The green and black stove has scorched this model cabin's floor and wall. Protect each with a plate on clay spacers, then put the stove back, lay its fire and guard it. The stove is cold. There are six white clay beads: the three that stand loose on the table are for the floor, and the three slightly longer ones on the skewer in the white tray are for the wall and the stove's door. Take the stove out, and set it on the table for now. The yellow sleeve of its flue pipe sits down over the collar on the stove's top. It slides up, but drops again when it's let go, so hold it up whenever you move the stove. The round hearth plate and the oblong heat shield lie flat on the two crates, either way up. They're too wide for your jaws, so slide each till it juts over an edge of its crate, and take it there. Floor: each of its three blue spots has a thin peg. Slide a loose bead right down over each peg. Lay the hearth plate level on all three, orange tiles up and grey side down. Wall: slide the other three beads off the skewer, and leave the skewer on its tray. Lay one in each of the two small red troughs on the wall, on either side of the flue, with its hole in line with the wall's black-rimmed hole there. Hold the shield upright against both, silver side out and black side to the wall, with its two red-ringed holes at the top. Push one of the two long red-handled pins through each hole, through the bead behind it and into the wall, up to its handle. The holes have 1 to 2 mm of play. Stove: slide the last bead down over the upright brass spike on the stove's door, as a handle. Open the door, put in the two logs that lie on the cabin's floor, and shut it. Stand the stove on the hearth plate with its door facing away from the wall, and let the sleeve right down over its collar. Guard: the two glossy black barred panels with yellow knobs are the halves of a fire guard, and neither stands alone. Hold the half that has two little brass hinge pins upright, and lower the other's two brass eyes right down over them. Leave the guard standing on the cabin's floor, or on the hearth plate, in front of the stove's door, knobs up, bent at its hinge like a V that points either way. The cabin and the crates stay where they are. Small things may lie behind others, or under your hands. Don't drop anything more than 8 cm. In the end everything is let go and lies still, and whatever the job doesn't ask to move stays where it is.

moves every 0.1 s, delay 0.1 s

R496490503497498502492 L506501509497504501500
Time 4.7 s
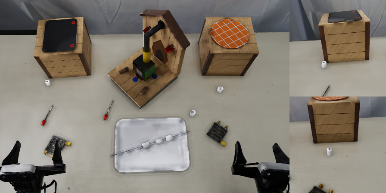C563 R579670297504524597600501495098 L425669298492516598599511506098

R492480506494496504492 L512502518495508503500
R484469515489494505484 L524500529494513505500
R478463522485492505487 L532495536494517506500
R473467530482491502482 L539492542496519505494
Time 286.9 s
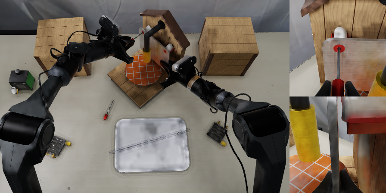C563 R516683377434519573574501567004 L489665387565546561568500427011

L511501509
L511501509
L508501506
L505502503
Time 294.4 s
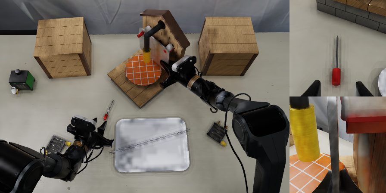C563 R516683378434519572574501568004 L461705328529552580594499466029

L496502495
L496502495
L496502495
L496502495
L496502495
L497501496
L498500498
L499500499
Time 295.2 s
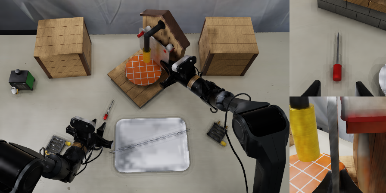C563 R516683378434519572574501568004 L460705327529553580594499466029

hold
hold
hold
L498500499
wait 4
L503505506
L505511513
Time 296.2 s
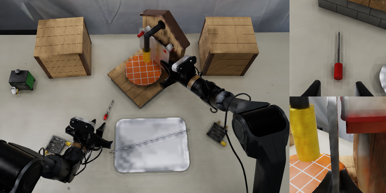C563 R516683378434519572574501568004 L460706327529553579594499466029

L508516520
L510516525
L509512522
L507509517
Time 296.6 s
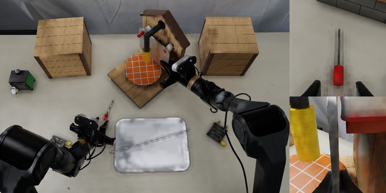C563 R516683378434519572574501568004 L462712332529554579594499466029

L505506513
L504505511
L503502509
L503500506
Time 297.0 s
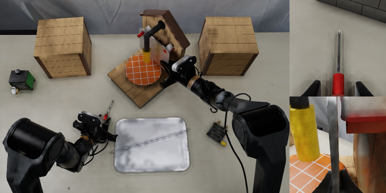C563 R516683378434519572574501568004 L463714335529554579594499466029

L502501504
L502501503
L502500503
L502500503
L501500503
L501501503
L502501503
L502500503
L502500503
L501500503
L501501503
L501500503
L502500503
L502501503501500500470
L502500503501500500470
